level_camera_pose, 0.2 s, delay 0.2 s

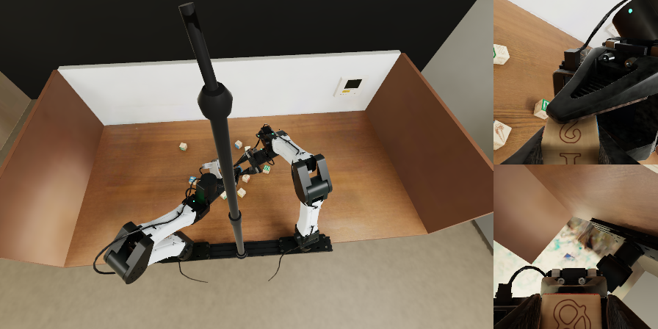R -38 796 456, -87 38 -32, 50 64 -59, 42. L -46 792 447, 58 25 77, 65 -71 -26, 31. Camera 995, 0 86 52, 100 0 0
R490699364413538468550564441042 L489698362558525577565429474031

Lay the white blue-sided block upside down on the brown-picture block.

R497704371417552482554570453062 L484701358556534576574439473020
